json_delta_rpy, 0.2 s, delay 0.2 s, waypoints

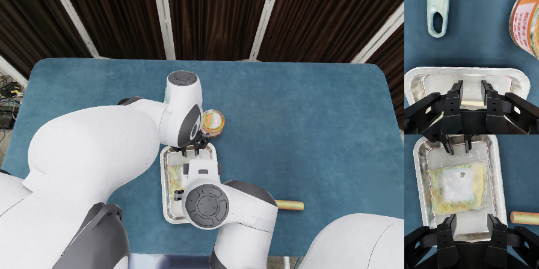R 336 6 103, 19 5 -98, 6 -100 -4, 46. L 485 48 26, -25 -4 -97, 19 -98 -1, 28. Camera 230 -2 849, 36 2 -93, 7 -100 1

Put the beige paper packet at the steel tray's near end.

{"right": {"position": {"x": 11.9, "y": -29.3, "z": 15.0}, "rotation": {"roll": 1.8, "pitch": 1.5, "yaw": -21.9}}, "left": {"position": {"x": 1.0, "y": -0.4, "z": 0.0}, "rotation": {"roll": 0.2, "pitch": 0.3, "yaw": -0.6}}}
